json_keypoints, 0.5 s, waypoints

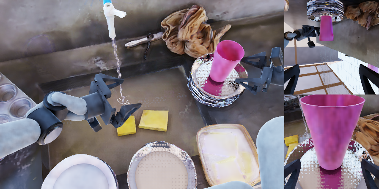R 424 -374 221, 57 79 -21, 81 -58 0, 90. L 362 26 324, 31 -89 -35, 94 33 0, 89. Camera 22 70 906, 49 -12 -86, -24 -97 0
{"right": {"points": [355.4, -468.9, 246.7, 379.4, -341.8, 221.0, 468.4, -405.7, 221.5]}, "left": {"points": [324.8, 131.9, 365.9, 413.5, 43.9, 324.3, 311.0, 7.6, 324.7]}}

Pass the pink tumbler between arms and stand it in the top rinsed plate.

{"right": {"points": [342.1, -487.1, 264.1, 366.3, -359.8, 239.0, 455.4, -424.2, 238.9]}, "left": {"points": [324.8, 132.0, 365.9, 414.1, 44.1, 324.3, 310.3, 7.4, 324.7]}}
